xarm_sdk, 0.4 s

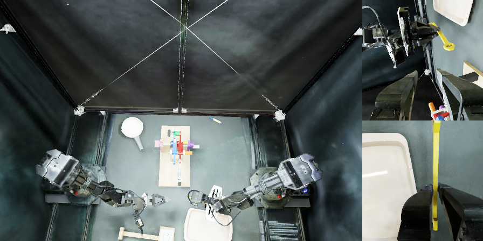R -86 -143 53, 10 23 -97, 96 -27 3, 6. L -82 45 145, 2 -97 -25, 13 25 -96, 27. Camera -218 11 1249, 43 -1 -90, 2 -100 2
right.set_servo_cartesian([-85.8, -142.9, 52.9, 177.9, -14.6, 74.7])
right.set_gripper_position(77)
left.set_servo_cartesian([-82.2, 45.1, 144.5, -104.8, 7.4, 179.2])
left.set_gripper_position(379)

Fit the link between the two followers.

right.set_servo_cartesian([-88.4, -139.2, 58.3, 178.3, -15.1, 75.0])
right.set_gripper_position(0)
left.set_gripper_position(393)
